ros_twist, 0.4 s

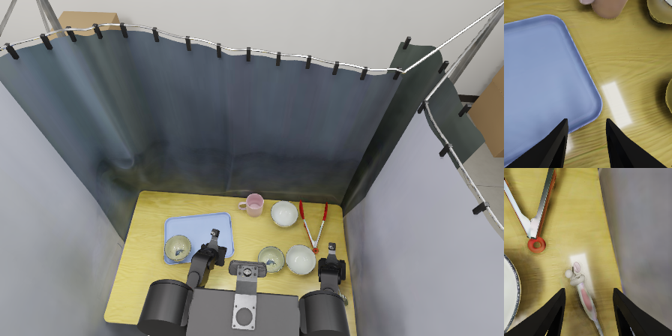R 290 -341 104, 57 -30 -76, -14 -95 28, 45. L 312 121 106, 58 -28 -76, -24 -96 17, 36. Camera -137 -8 1357, 57 2 -82, 7 -100 2

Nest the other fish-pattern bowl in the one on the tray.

right_twist: {linear: {x: 0.000, y: 0.000, z: 0.000}, angular: {x: 0.00, y: 0.00, z: 0.00}}
right_gripper: {position: 0.045}
left_twist: {linear: {x: 0.012, y: -0.233, z: -0.005}, angular: {x: 0.00, y: 0.02, z: -0.60}}
left_gripper: {position: 0.041}
